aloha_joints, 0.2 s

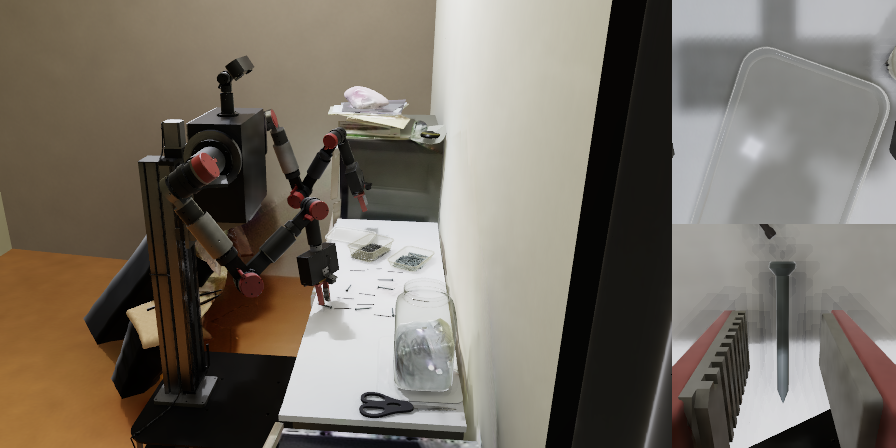R joints 124 -95 -118 -97 4 123 58, 315 -175 27, 15 -8 -99, -48 -88 0, 23. L joints -107 -83 106 -133 -7 129 -22, 401 412 139, 33 1 -94, 2 -100 0, 70. Camera 517 -1775 859, -10 93 -34, 99 10 0
[-1.873, -1.447, 1.847, -2.319, -0.126, 2.247, -0.378, 1.00, 2.156, -1.660, -2.060, -1.686, 0.066, 2.145, 1.004, 0.33]

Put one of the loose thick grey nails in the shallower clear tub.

[-1.873, -1.447, 1.847, -2.319, -0.126, 2.247, -0.378, 1.00, 2.148, -1.657, -2.064, -1.684, 0.064, 2.133, 1.007, 0.30]
